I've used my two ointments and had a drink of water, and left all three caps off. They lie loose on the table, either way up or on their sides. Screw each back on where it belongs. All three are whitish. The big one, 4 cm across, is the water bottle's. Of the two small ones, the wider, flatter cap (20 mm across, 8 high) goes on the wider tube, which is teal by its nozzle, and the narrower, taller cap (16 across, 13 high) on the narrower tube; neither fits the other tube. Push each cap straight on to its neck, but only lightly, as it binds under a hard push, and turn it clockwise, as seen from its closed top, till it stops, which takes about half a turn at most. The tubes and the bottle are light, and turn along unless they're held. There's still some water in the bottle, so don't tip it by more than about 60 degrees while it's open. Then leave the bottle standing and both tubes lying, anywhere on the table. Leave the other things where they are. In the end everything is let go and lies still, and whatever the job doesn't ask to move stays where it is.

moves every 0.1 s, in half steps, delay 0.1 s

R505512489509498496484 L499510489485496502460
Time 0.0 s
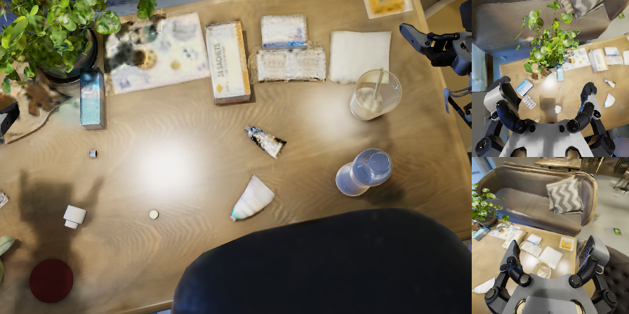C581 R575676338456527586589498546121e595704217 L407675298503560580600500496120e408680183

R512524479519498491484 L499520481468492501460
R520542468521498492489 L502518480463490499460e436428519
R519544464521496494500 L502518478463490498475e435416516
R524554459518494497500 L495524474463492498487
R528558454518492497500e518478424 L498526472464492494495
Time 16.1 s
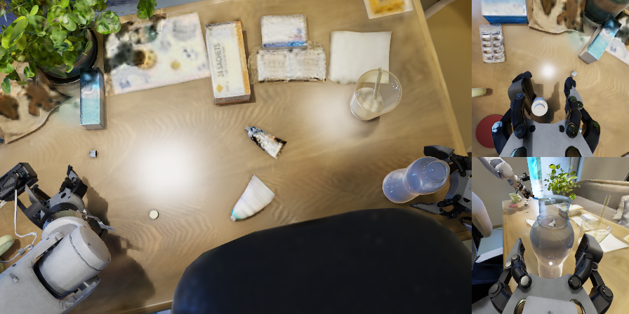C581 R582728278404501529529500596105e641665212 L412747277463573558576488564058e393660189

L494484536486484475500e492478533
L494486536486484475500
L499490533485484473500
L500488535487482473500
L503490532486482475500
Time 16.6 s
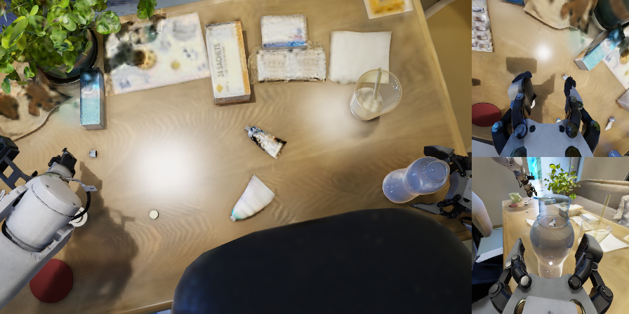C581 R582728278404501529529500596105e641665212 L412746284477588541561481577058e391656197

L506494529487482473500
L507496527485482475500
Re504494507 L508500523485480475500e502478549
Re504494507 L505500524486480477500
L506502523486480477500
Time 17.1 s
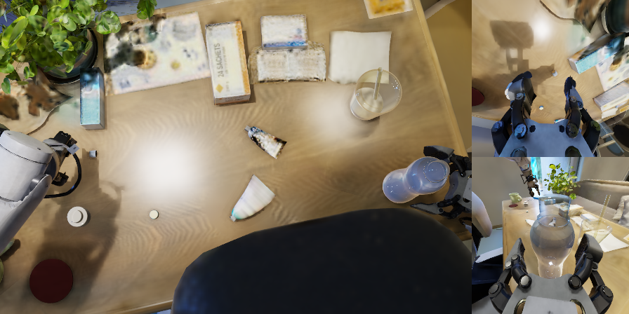C581 R581728278404501529529500596105e642665213 L416747289495597524542480589058e392653207

L509506519485480475500
L508510517485480475500
L504514514484478477500
L504516509483478478500
L503516505485480481500
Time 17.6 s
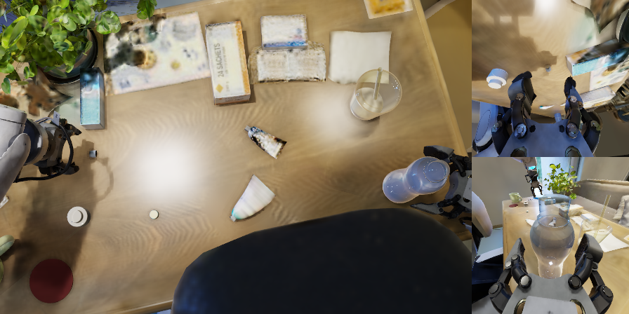C581 R582728278404501529529500596105e642664213 L420750292515598510520487597058e395652216

L501514502488482484500
L499512502489486486500
L500512500491486487500
L500512500491486489500
L502514499489486488500e513494527
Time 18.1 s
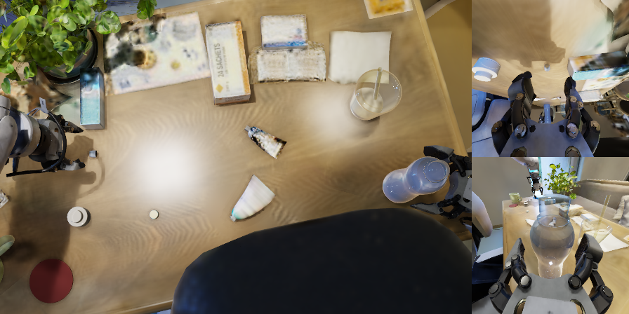C581 R582728278404501529529500596105e642664213 L421753292529596504504495600058e398652222

L502510501492490491500
L495504503
hold
hold
hold
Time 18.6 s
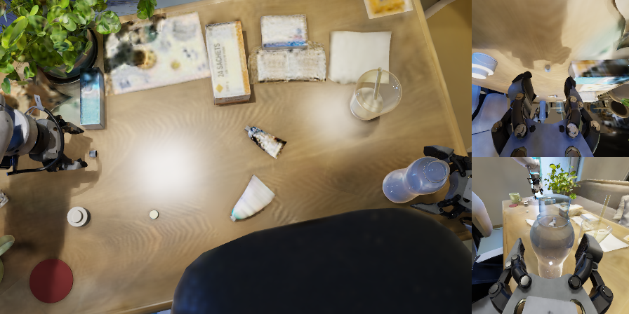C581 R582728278404501529529500596105e642664213 L421755292534594501498499600058e400652226

L507516498500502500480
L512530495500504500480
L513534491498504499486
L509528492e513498520
L506522495500502500500e511492520
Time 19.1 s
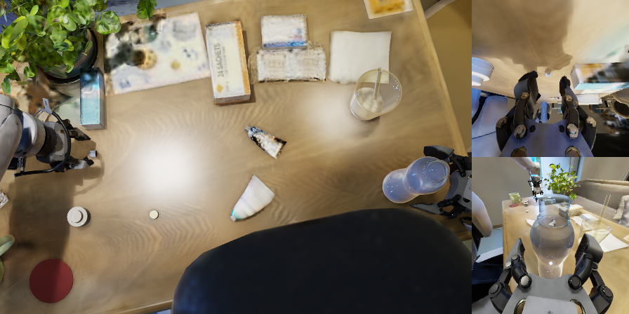C581 R582728278404501529529500596105e642664213 L424760291534594501499499600039e401653227

L499514496
L501512498
L504512499
L505514497e510496515
L504514499e511494518
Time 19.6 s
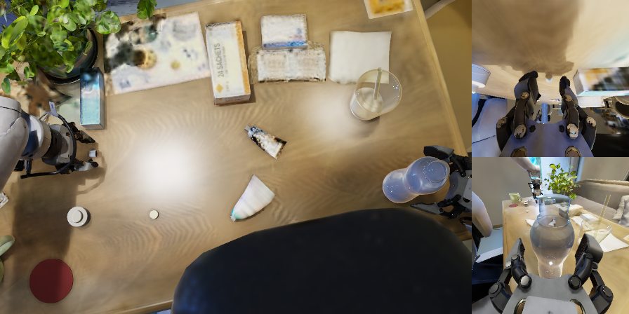C581 R582728278404501529529500596105e642664213 L425763291534594501500499600038e403653230

L499512498
L500508500
L500504500
hold
hold
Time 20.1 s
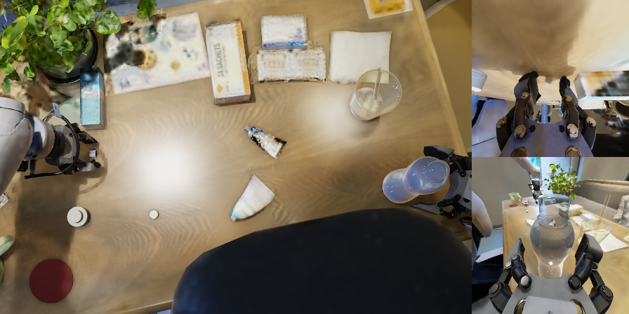C581 R582728278404501529529500596105e642664213 L425765291534594500501499600038e405652232

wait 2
R500500500500500500494 L501502498500500500494
R500500500500500500494 L501500498500500500494
R500500500500500500489 L501500498500500500489
R500500500500500500489 L500500500499500502489
R500500500500500500489 L500500500499500502489
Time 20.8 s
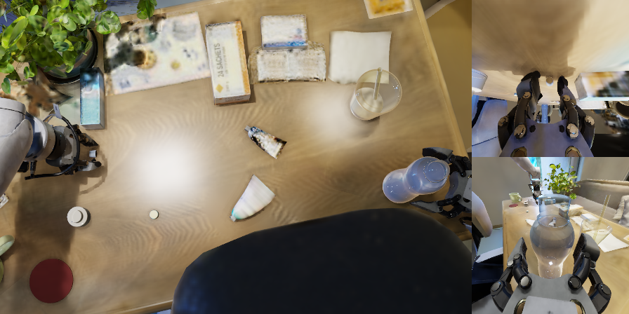C581 R582728278404501529529500596094e642664213 L425765291534594500501500600028e404653232

R500500500500500500489 L502498501500500500489
R500500500500500500489 L499498502500500500489
R500500500500500500489 L499498502500500500490
R500500500500500500489 L499500502500500500492
R500500500500500500489 L500500500500500500492
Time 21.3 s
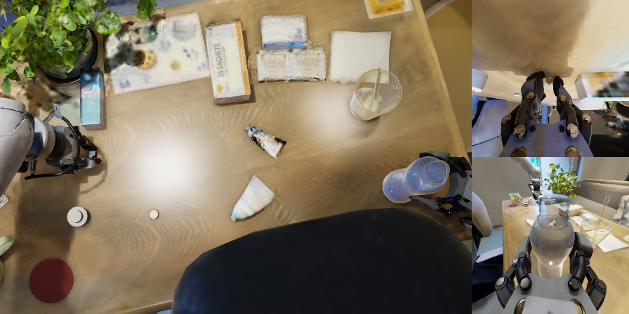C581 R582728278404501529529500596075e642664213 L425765291533594500501500600015e404653232

R500500500500500500489 L500500500500500500495
R500500500501500498489 L500500500500500500504
R500500500501500498494
R500500500500500500494
R500500500500500500494
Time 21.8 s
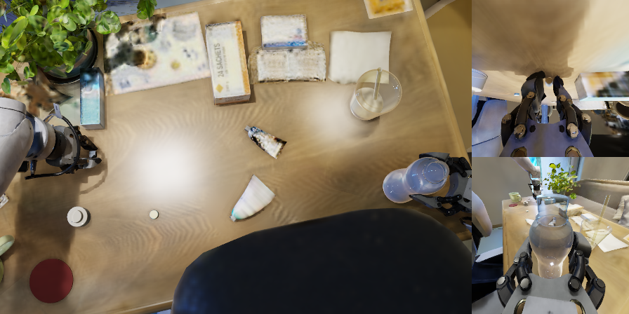C581 R582728278404501529529500596072e642664213 L425765291534594500501500600014e404652232

R500500500500500500504
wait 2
L500490500500502508490
L498480499501502517490
L503478503503502526490
L504484501504502535490
L509486498504504537490e500472513
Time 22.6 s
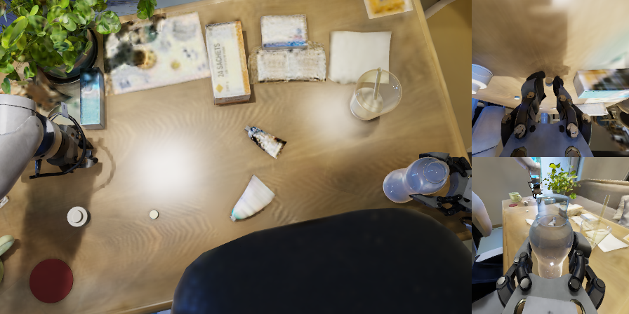C581 R582728278404501529529500596072e642664213 L423763291517599501501499600014e403649231

L507486498502504536490e508472521
L499488496501506538490
L500490494501506538490
L498494491501504538490
L500496492501504538490
